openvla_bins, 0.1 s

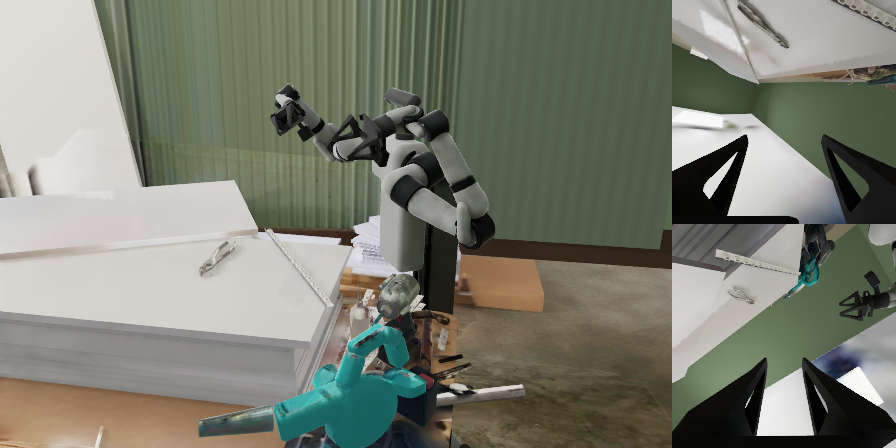R -159 -297 1959, -6 63 -77, 78 -45 -43, 43. L 20 -195 1585, -88 46 -14, 42 59 -69, 89. Camera 880, 0 -94 -34

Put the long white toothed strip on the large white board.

127 136 120 129 120 118 122 128 128 128 128 128 128 252
